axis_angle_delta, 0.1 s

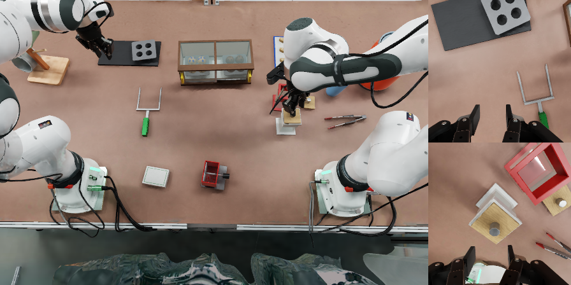R 232 -334 174, -24 -24 -94, 70 -71 0, 50. L 427 415 241, 0 0 -100, -25 -97 0, 41. Camera -234 -27 1034, 36 1 -93, 1 -100 -1

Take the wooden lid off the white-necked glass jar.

right position: -0.2 -0.1 -0.2; gripper: 5.0
left position: 0.0 0.0 0.0; gripper: 4.0
